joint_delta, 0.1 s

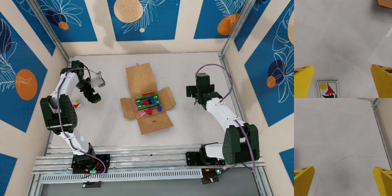R joints 8 74 46 -18 16 1, 358 -302 139, 69 -19 -70, -7 -98 19, 93. L joints 6 103 82 -61 13 64, 366 307 107, 16 -21 -96, -85 -52 -3, 92. Camera -170 -9 956, 50 1 -86, -2 -100 -2

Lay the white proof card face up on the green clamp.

R500500500500500500501 L567505502468477577501
